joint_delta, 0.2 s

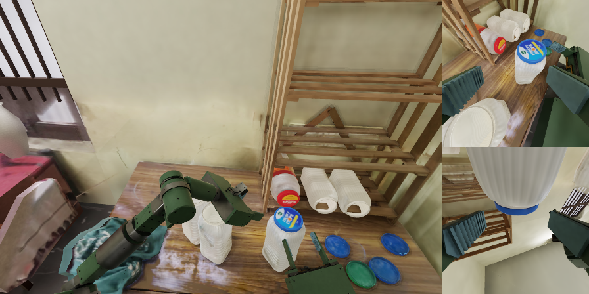R joints 88 -66 -126 -91 51 -40 146, 496 -232 226, 92 21 33, -21 98 -2, 86. L joints -121 -100 147 -109 -19 84 -9, 558 -83 312, 35 -66 -66, -88 -47 1, 86. Torso joints 505. Base. Camera 133 1 806, 83 0 -56, 0 -100 -1

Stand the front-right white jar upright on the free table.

R481518485482514480484501 L500500500500500500500499 B500500500
